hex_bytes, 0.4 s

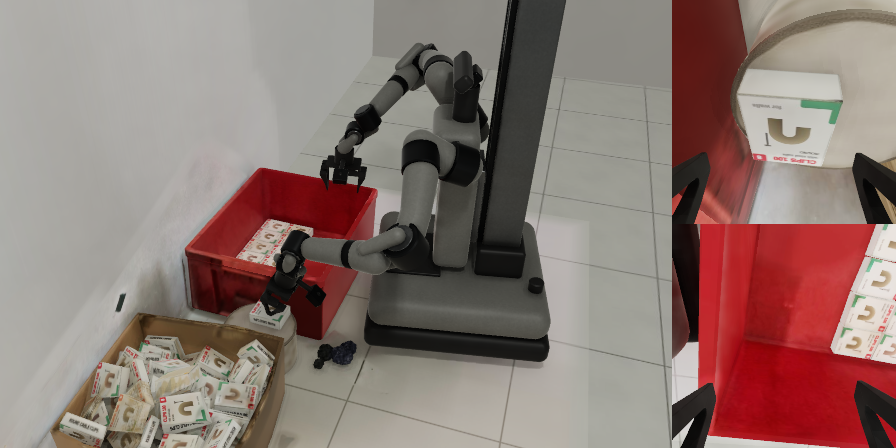R 20 1077 1773, -3 100 0, -99 -3 13, 89. L -154 1174 1364, -29 93 22, -36 11 -93, 89. Camera 1354, 0 56 83, 100 0 0

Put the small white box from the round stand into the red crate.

82181F7F381F7ED73902D8248248FC8047F881D11A
